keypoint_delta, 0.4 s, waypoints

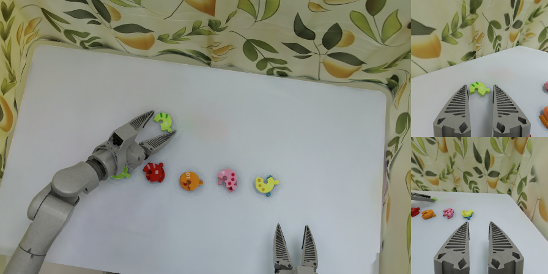R 212 1165 88, 5 49 87, 100 0 -6, 60. L -124 1221 378, 57 54 62, 74 -1 -67, 74. Camera 1247, 0 96 27, 100 0 0

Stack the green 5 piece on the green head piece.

R500500500496500500505500500 L501509503484501515516499485
